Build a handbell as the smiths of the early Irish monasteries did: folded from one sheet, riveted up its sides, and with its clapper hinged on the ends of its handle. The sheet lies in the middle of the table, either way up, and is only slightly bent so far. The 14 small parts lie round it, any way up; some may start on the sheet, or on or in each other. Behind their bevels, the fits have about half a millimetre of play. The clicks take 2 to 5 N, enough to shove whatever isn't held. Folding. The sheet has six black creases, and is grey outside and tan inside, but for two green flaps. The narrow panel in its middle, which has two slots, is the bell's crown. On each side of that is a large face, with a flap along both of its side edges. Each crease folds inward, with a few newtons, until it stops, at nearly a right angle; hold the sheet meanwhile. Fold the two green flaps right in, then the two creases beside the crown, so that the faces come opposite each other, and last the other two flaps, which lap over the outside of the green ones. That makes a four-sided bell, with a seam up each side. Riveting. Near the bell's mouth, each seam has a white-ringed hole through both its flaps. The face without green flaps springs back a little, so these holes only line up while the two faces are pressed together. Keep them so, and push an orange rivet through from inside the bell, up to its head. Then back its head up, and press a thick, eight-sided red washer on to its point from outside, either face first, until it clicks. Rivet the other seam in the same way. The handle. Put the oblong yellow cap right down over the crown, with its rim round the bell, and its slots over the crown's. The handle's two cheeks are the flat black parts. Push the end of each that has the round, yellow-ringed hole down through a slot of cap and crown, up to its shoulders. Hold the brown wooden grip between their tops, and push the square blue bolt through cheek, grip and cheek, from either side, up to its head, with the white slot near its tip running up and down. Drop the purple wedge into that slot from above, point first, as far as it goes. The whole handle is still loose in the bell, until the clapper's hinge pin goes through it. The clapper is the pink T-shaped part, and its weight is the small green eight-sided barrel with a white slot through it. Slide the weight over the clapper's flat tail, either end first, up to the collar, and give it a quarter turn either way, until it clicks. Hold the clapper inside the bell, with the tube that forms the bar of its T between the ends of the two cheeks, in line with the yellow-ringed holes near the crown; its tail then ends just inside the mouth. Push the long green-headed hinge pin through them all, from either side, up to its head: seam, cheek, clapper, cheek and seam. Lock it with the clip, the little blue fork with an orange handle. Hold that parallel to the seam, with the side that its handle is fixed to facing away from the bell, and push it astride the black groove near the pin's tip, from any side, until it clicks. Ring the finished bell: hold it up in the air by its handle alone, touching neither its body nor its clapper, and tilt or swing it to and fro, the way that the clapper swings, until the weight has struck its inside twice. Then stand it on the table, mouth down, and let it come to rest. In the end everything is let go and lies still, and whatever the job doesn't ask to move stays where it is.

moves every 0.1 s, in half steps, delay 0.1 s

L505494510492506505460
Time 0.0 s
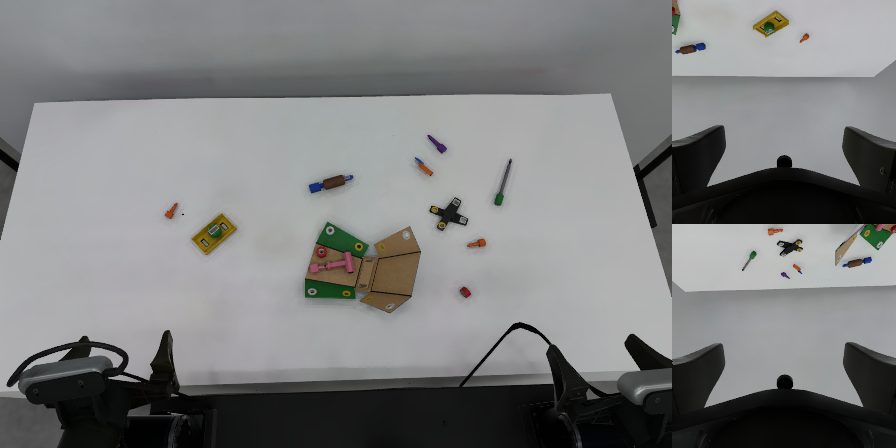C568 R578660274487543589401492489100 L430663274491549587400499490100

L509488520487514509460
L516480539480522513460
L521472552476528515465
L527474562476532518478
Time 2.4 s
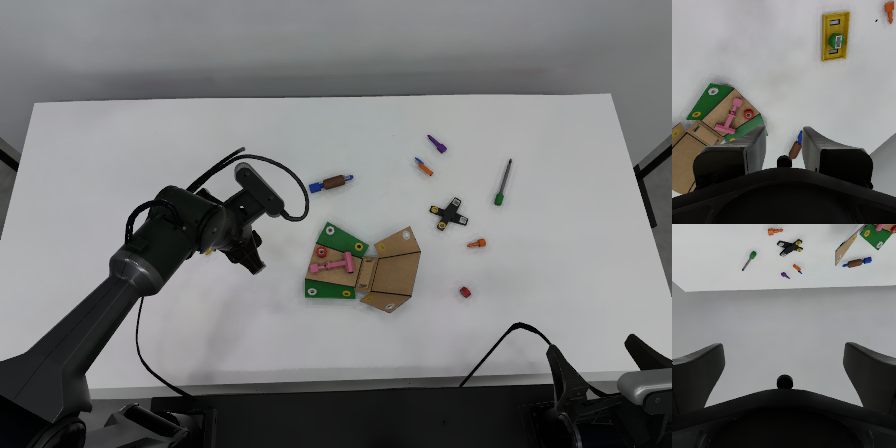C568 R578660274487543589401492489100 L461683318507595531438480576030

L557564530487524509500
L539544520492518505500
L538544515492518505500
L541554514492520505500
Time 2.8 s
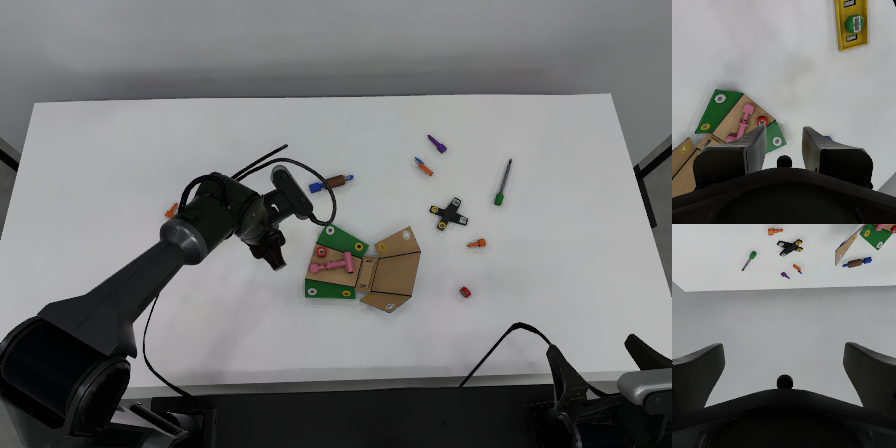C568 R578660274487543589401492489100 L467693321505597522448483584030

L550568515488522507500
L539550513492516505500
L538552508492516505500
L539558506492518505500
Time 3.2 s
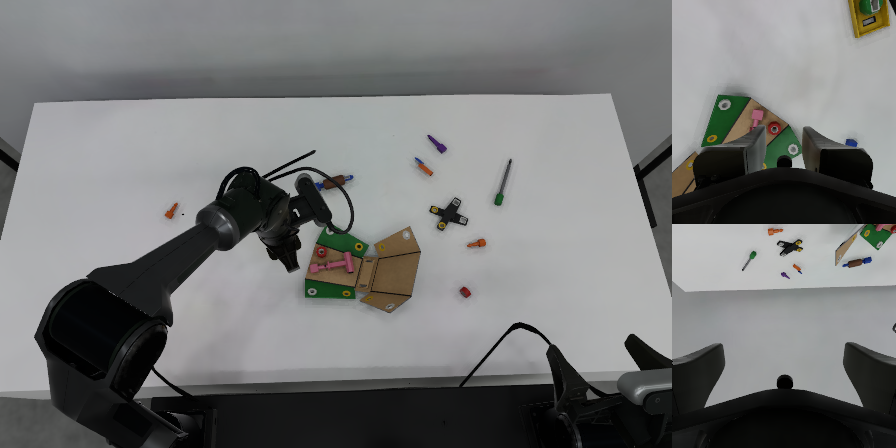C568 R578660274487543589401492489100 L473703322503599515458487590030

L544572505490522505500
L534552503492516505500
L531554501492516505500
L530556498492516505500
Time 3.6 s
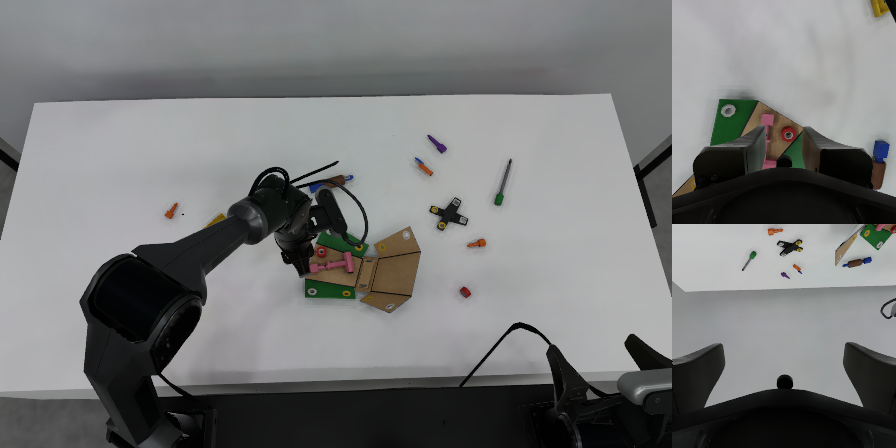C568 R578660274487543589401492489100 L477713322500600509467491594030

L530558498492516505500
L525552497493514503500
L521534501497510501500
L516528501498508499500
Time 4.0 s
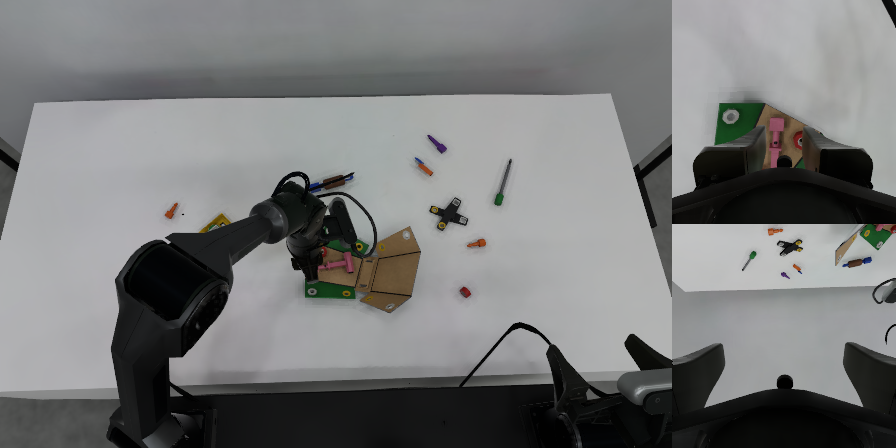C568 R578660274487543589401492489100 L480722322497600504475495597030

L515526503
L513526501498504499500
L512522500
L512520500500504500500
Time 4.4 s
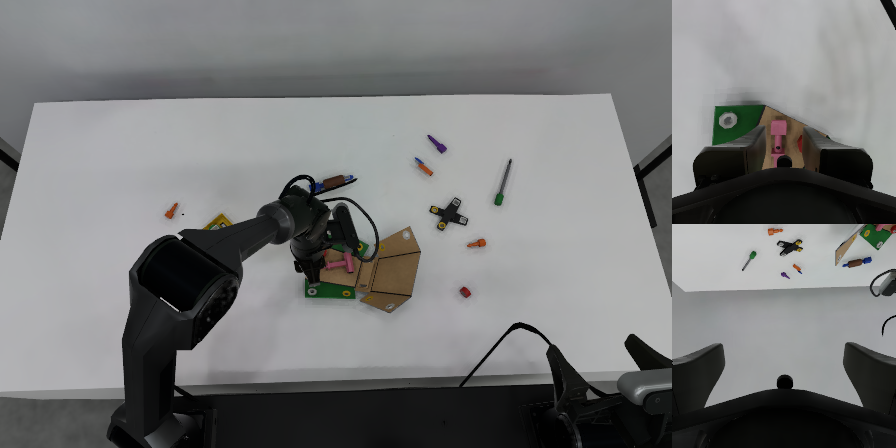C568 R578660274487543589401492489100 L481726321497600503478497597030

L512518500
L513518499
L512518500500502500500
L509512501
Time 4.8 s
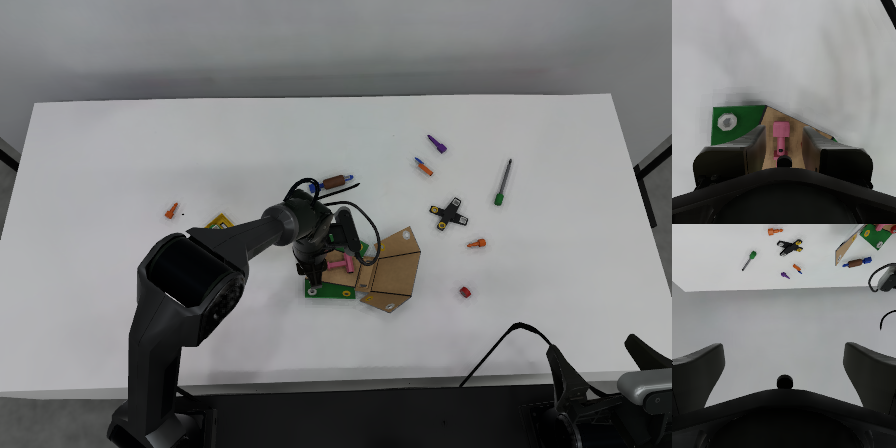C568 R578660274487543589401492489100 L482729321497600502479497598030

L508506503
L508502503
L507500504
L506502502
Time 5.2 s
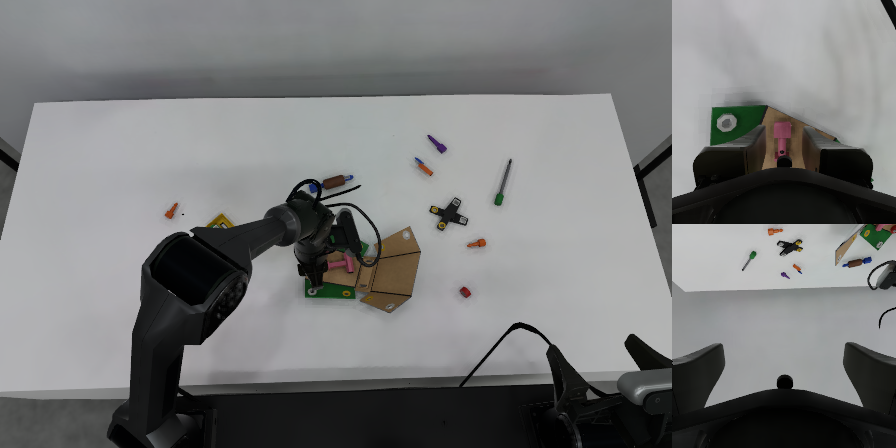C568 R578660274487543589401492489100 L482730321497600502479497598030

L506502502
L504502500
L503500502
hold
hold
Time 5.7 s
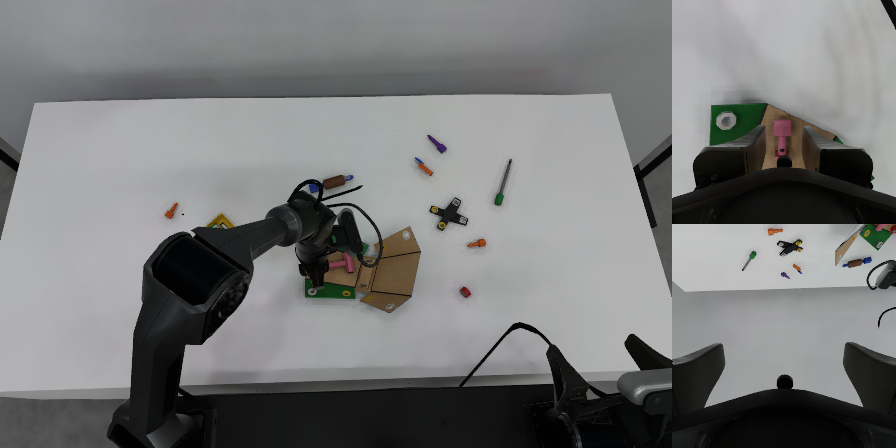C568 R578660274487543589401492489100 L483730321497600502479497598030

hold
hold
L498522496498500499500
L494544494498500496500
L493548496
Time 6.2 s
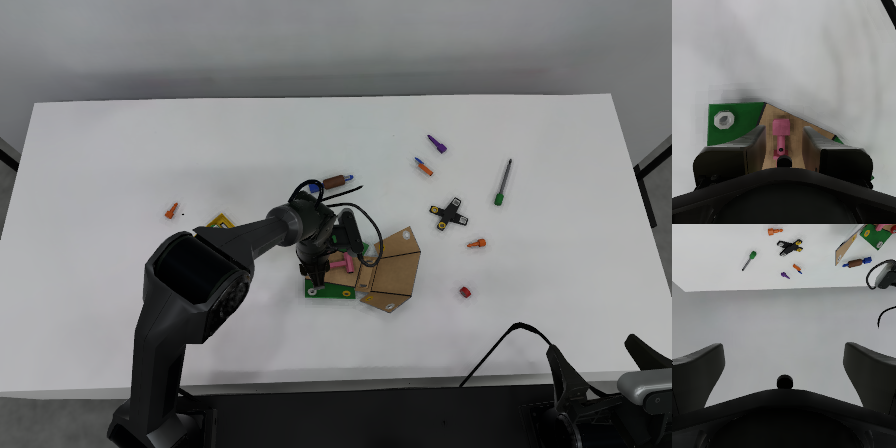C568 R578660274487543589401492489100 L483732321497600503480497598030

L490544494
L491532492
L491524492
L491516492
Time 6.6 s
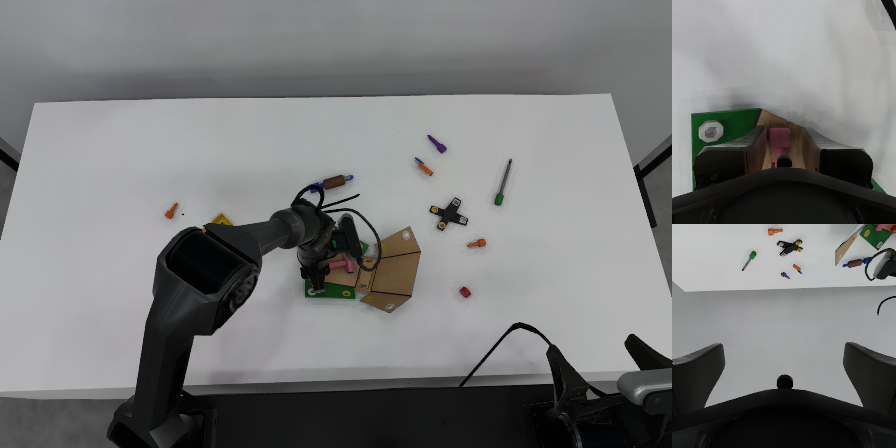C568 R578660274487543589401492489100 L483738322499600503480497598030

L491510492
L491506492
L491504492
L491506492496498502469
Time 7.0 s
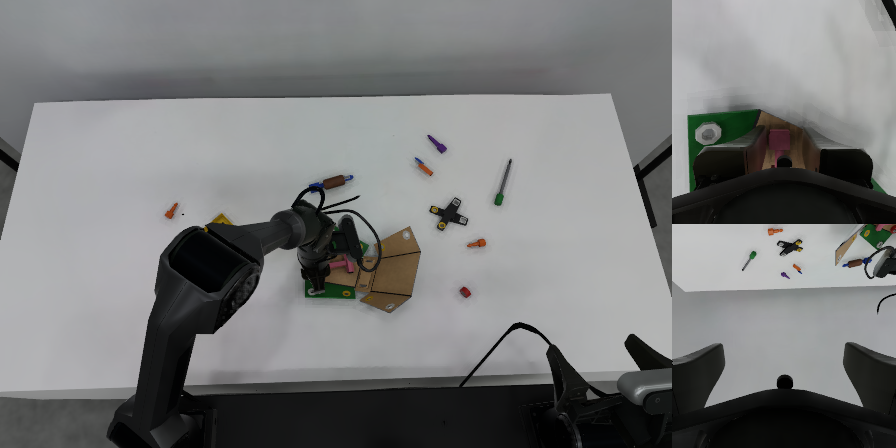C568 R578660274487543589401492489100 L484739322499600503480497598030

L491506492496500502469
L493504493499500502483
L493504493499500502484
L494504494497500501484
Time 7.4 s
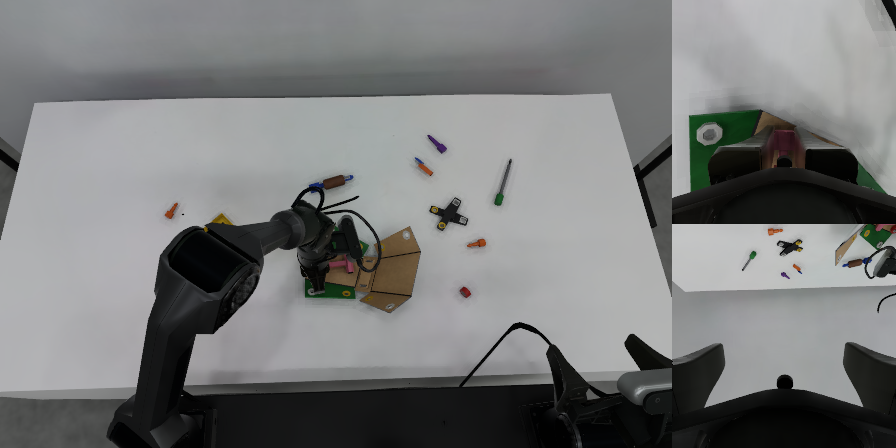C568 R578660274487543589401492489100 L484739322499600503480497598017

L494504494
L496504495
L496504495
L496502495
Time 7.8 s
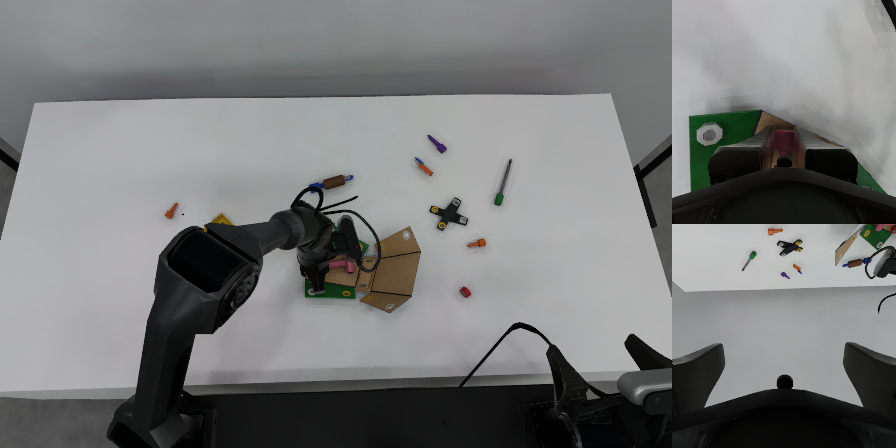C568 R578660274487543589401492489100 L483739322500600503480497598017

L498480496
L499456494
L500442504500508500490
L505428522507514497490
L511432543513526491490
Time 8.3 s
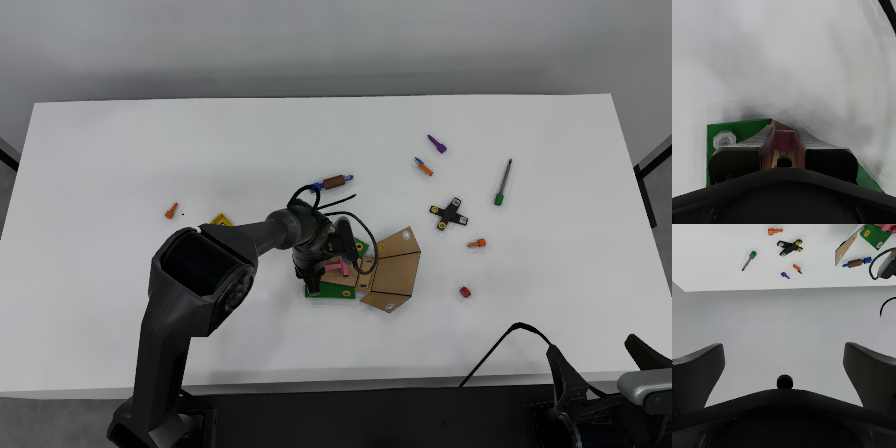C568 R578660274487543589401492489100 L481736319497600500482500598017

L511436557516534489490
L511442564521542490490
L512442567521544490490
L512442567523542491490
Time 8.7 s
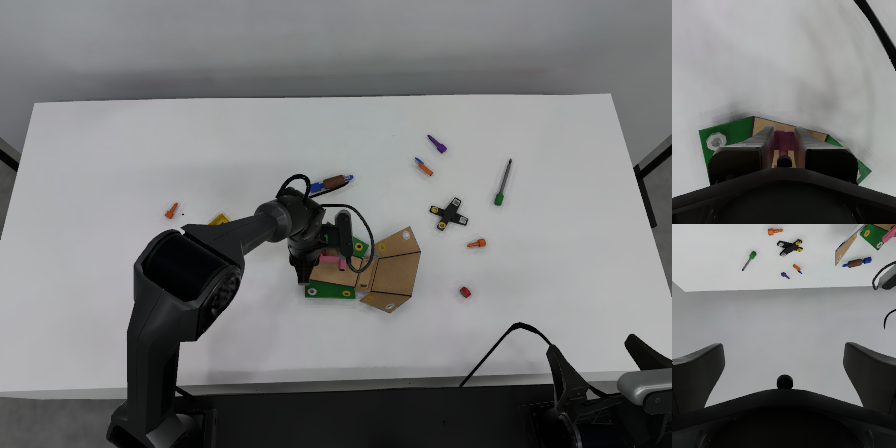C568 R578660274487543589401492489100 L480730325500600504501496600017

L512440567524542492490
L512444562523536491490
L513448558522532492490
L515456547519520493490
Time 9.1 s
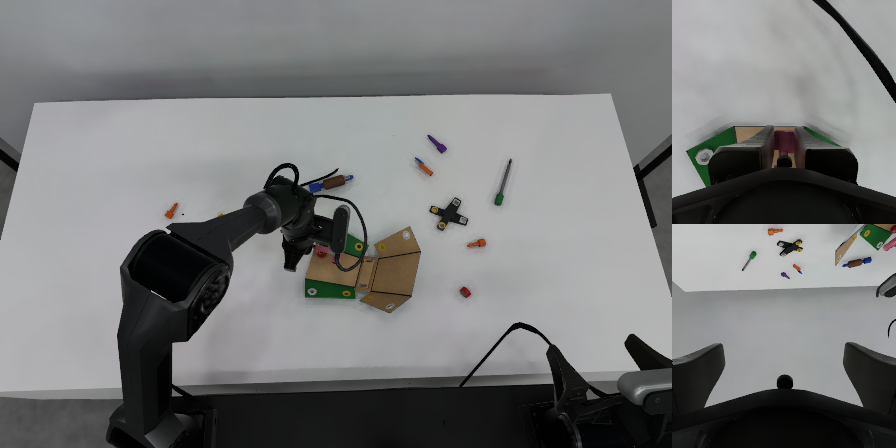C568 R578660274487543589401492489100 L478725331504600509525490596017

L518462538516510494490
L518466531514504493490
L518466531513502494490
L518466531512500493490
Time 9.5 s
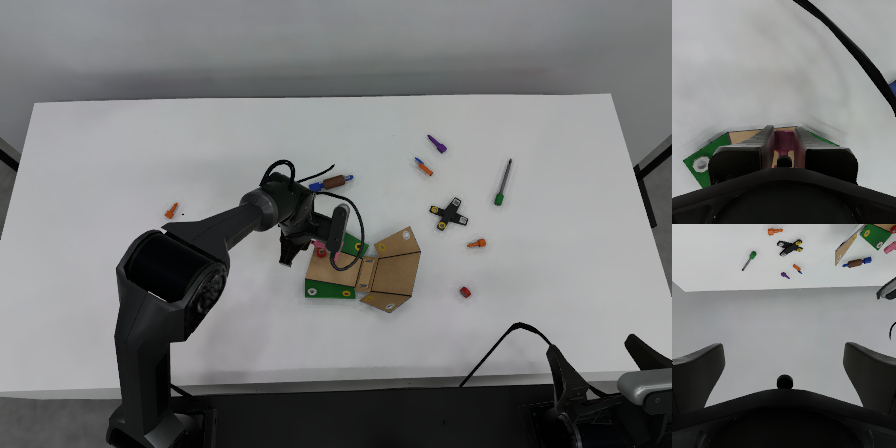C568 R578660274487543589401492489100 L478725333505599510529489595017

L518468528512500493490
L514474523510500495490
L509484513507500497490
L506494506
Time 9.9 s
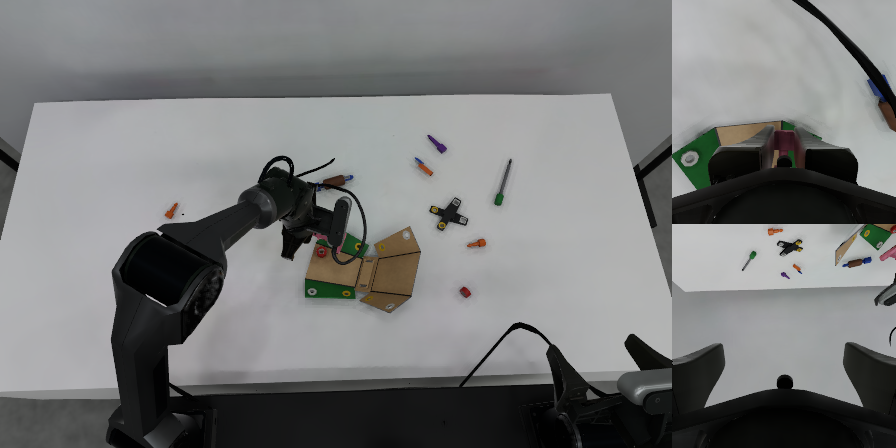C568 R578660274487543589401492489100 L480721336507599514529484594017

L503498502
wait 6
L484494499497496501490
L467486500494494501490
L442502498491490503490
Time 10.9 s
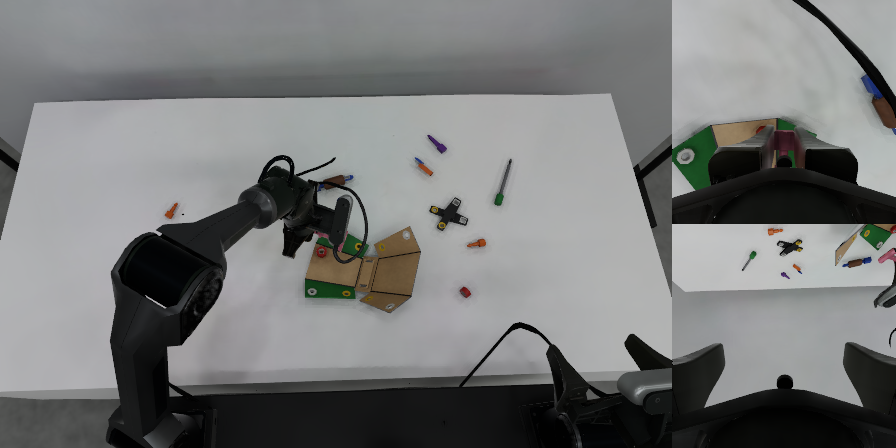C568 R578660274487543589401492489100 L480720337508598516529483594017

L421522494488488504490
L420534487485488505490
L420544477483488504490
L420548473482488503490
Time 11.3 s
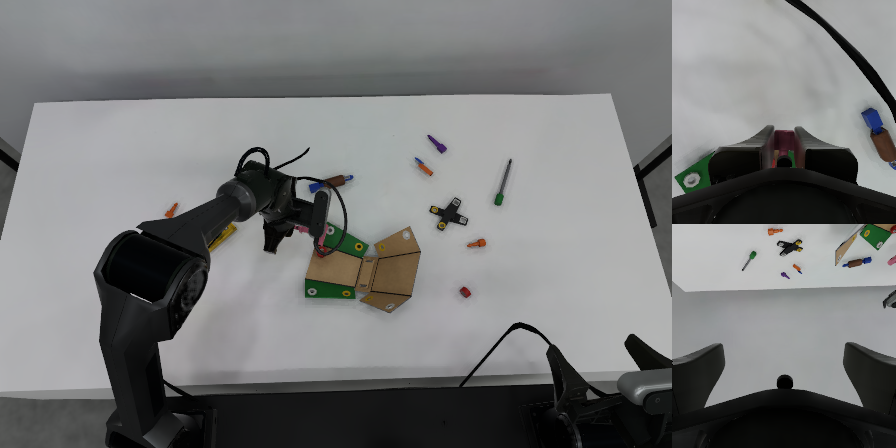C568 R578660274487543589401492489100 L469721338506599513523486596017

L427550472483488501490
L428554471483488501490
L426556467483488501490
L435552468484490502490
